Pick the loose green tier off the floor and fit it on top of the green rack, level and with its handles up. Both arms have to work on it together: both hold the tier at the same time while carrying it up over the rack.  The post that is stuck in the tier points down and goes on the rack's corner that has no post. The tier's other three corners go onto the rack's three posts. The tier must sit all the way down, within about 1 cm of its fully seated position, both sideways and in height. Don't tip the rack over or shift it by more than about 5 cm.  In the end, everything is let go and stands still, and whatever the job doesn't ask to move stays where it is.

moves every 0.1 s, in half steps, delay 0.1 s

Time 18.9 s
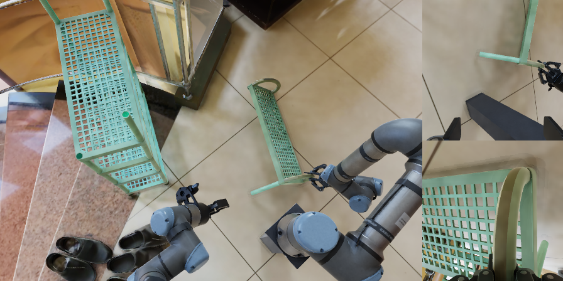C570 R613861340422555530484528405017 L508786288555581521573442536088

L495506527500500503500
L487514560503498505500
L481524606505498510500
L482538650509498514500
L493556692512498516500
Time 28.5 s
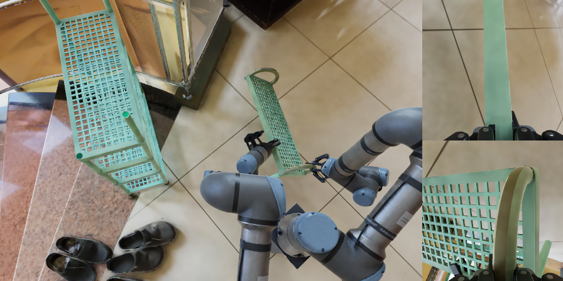C570 R609840346422556530484528405017 L575839375552564556569429517018

R495456512501500496490 L494452513
R494454513 L494448513
R495452514 L494448513501500496490
R495452514 L494446513
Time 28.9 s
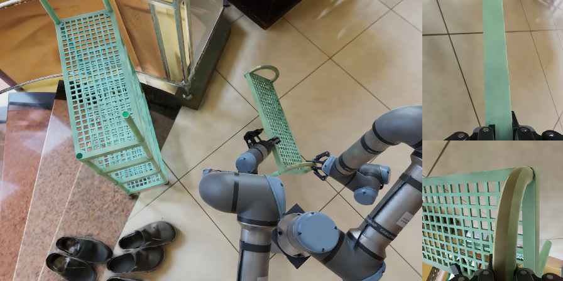C570 R608835347423556530484528405017 L574834377553563557568429517018

R495450514503498497490 L494446513
R497450513 L494446513
R496462510 L495456512
R496462510 L496456510501498496490
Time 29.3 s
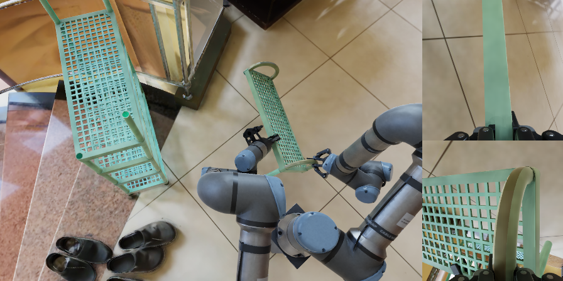C570 R608830348423557530485529406017 L573829378553563557567428517018

R495460509501498496490 L496456510
R495456509 L495452512
R495454509 L495448512
R495452509 L495448512
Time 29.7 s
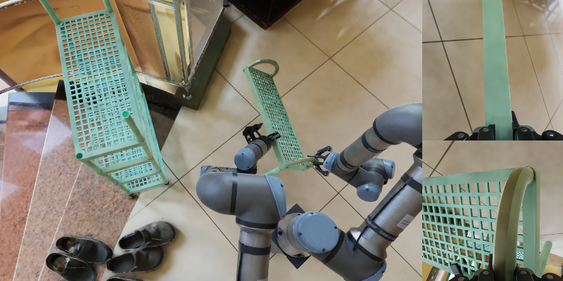C570 R607824350424558530486530406017 L572824379554562557566427517018

R495452509 L495446512501500496490
R496450510503500497490 L495446512
R496450510 L495446512
R496462507 L496456507
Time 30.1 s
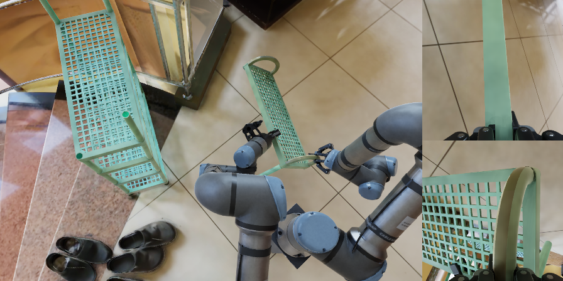C570 R607819351424558530486530406017 L572819380554561557565426517018

R496462507501498496490 L496456507501498496490
R498460506 L496456507
R499456507 L496452507
R498454509501498496490 L496448507502500494490
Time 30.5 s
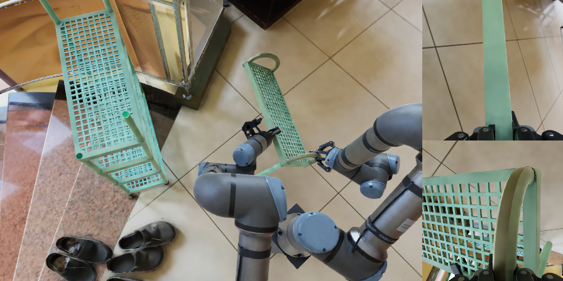C570 R606814351425559530486530406017 L571815380554561558565426517018

R496452507 L495446509
R496450507 L495446509
R496450507501500496490 L495446509502500494490
R496450507 L495446509
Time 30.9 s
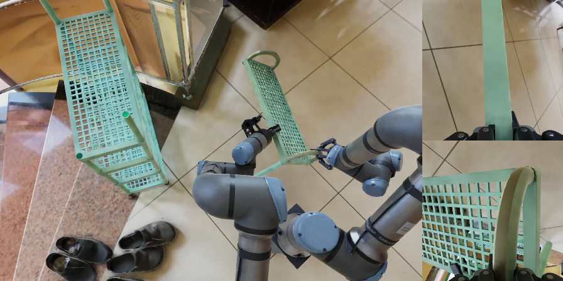C570 R606809352426560529487531406017 L571810381555560558563425517018

R498462506 L496456507
R498462506501498496490 L496456507
R498460506 L496456507501498496490
R498456506502498494490 L496452507
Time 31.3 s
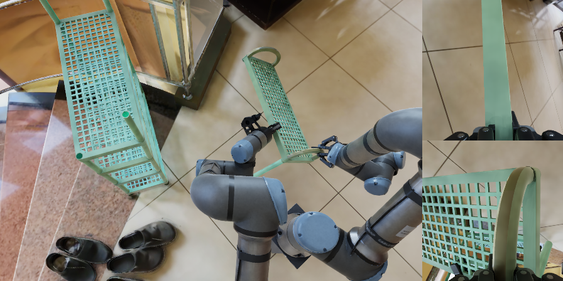C570 R606804353426561530488531406017 L571805381556559558562424517018

R498454506 L496448507502498494490
R498452506 L496448507
R498452506502498494490 L495446506
R498450506 L495446506502498494490
